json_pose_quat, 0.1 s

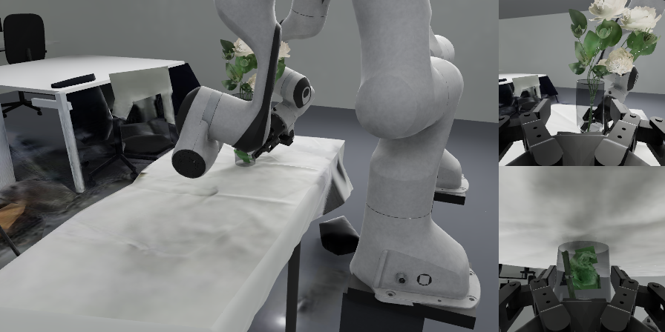R 510 -286 44, 37 78 -50, -91 42 -1, 66. L 480 -26 239, 26 -96 7, -97 -26 0, 72. Camera -31 1012 526, 36 -87 -35, -92 -38 1
{"right": {"position": [0.510, -0.286, 0.044], "rotation": [0.423, -0.467, 0.730, 0.266], "gripper": 0.066}, "left": {"position": [0.480, -0.026, 0.239], "rotation": [0.445, 0.540, -0.415, 0.581], "gripper": 0.072}}

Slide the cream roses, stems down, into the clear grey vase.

{"right": {"position": [0.512, -0.317, 0.051], "rotation": [0.425, -0.466, 0.727, 0.271], "gripper": 0.026}}
